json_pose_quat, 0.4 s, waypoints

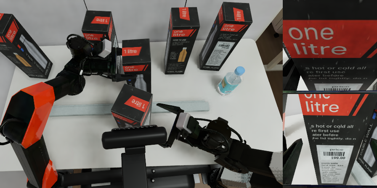R 161 -63 227, 41 91 -4, 91 -41 0, 94. L 357 -2 235, 2 -100 -7, -100 -2 0, 89. Camera -2 -32 790, 41 1 -91, -2 -100 -2
{"right": {"position": [0.161, -0.063, 0.227], "rotation": [0.373, -0.607, -0.392, -0.582], "gripper": 0.094}, "left": {"position": [0.357, -0.002, 0.235], "rotation": [0.479, 0.523, -0.512, 0.485], "gripper": 0.089}}

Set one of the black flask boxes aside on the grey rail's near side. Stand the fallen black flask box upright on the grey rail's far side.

{"right": {"position": [0.161, -0.063, 0.228]}, "left": {"position": [0.358, -0.004, 0.226], "rotation": [0.481, 0.522, -0.514, 0.482], "gripper": 0.094}}
